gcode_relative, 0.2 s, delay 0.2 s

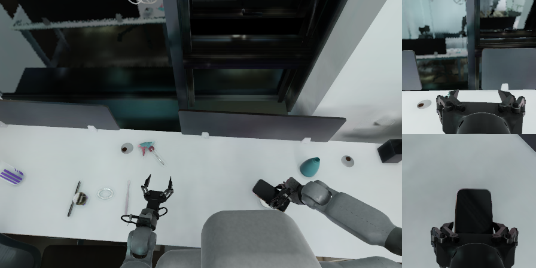R 363 -285 87, 25 30 -92, 79 -61 2, 89. L 419 216 218, 96 -12 -25, -12 -99 0, 89. Camera 22 33 1301, 49 0 -87, -2 -100 -1

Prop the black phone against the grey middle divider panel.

T1 G91 G1 X-0.7 Y0.3 Z-0.3 A0.0 B0.0 C0.0 S89.1
